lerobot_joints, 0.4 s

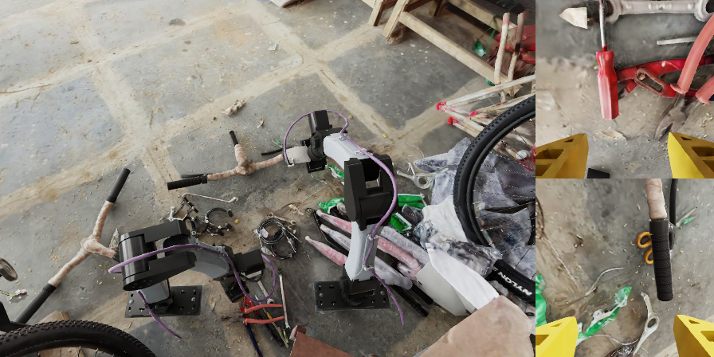R joints 9 115 80 -33 -5 -93, 446 -185 230, 35 14 -93, 91 20 37, 58. L joints -73 100 29 -18 4 -12, 49 74 111, -7 -2 -100, -87 -50 7, 48. Camera -130 -30 1123, 49 -1 -87, -3 -100 -1
{"right_j1.pos": 9.1, "right_j2.pos": 114.8, "right_j3.pos": 79.9, "right_j4.pos": -33.4, "right_j5.pos": -4.6, "right_j6.pos": -92.8, "right_grip.pos": 62, "left_j1.pos": -72.8, "left_j2.pos": 100.4, "left_j3.pos": 28.8, "left_j4.pos": -18.3, "left_j5.pos": 3.9, "left_j6.pos": -12.5, "left_grip.pos": 52}

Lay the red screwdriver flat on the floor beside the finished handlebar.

{"right_j1.pos": 8.8, "right_j2.pos": 113.6, "right_j3.pos": 80.2, "right_j4.pos": -35.0, "right_j5.pos": -4.7, "right_j6.pos": -93.4, "right_grip.pos": 63, "left_j1.pos": -73.0, "left_j2.pos": 99.9, "left_j3.pos": 27.6, "left_j4.pos": -18.6, "left_j5.pos": 0.9, "left_j6.pos": -12.9, "left_grip.pos": 51}
